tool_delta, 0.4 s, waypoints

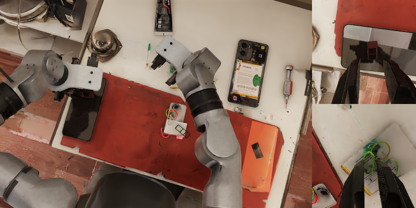R 55 910 250, -22 96 16, 65 2 76, 13. L -170 877 205, 27 96 -4, -12 -1 -99, 26. Camera 932, 0 98 19, 100 0 0

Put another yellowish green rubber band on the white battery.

R500500498499499500523 L500500501499501500499
